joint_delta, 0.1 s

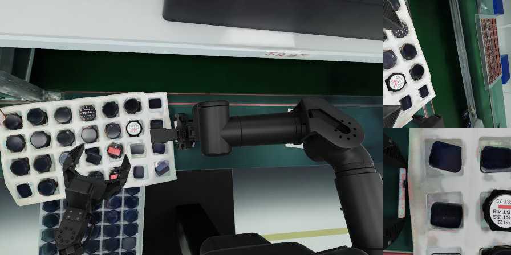R joints -73 -2 99 -91 -65 73 4, 306 115 16, -2 14 -99, 100 8 -1, 80. L joints 57 8 45 -161 23 48 -35, 265 328 207, 78 -22 -59, -28 -96 -1, 108. Camera 303 212 895, 2 -17 -99, -1 -99 17

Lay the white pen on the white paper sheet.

R483418482405472522475495
